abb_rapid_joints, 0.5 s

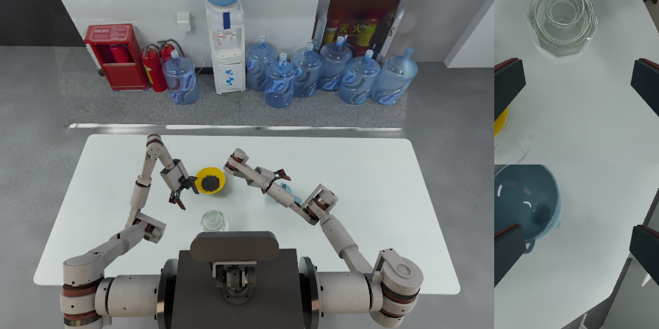R joints 155 -104 -144 -58 -1 135 11, 499 -184 154, 14 -72 -68, 28 -63 72, 78. L joints -124 -91 116 -113 -60 140 50, 387 204 238, -31 -26 -92, -84 52 14, 78. Camera -106 -21 1305, 53 0 -85, -1 -100 -1
T_ROB_R: MoveAbsJ [155.2,-103.9,-144.3,-58.0,-0.8,135.0,10.8], vmax, fine, tool0;
T_ROB_R: g_MoveTo 78.2;
T_ROB_L: MoveAbsJ [-123.7,-91.1,115.6,-113.2,-60.1,140.4,50.0], vmax, fine, tool0;
T_ROB_L: g_MoveTo 78.2;

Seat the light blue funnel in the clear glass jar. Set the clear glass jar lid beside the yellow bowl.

T_ROB_R: MoveAbsJ [156.5,-112.0,-143.7,-39.3,-5.8,126.8,9.1], vmax, fine, tool0;
T_ROB_L: MoveAbsJ [-119.9,-92.2,121.7,-112.1,-59.6,133.1,67.6], vmax, fine, tool0;
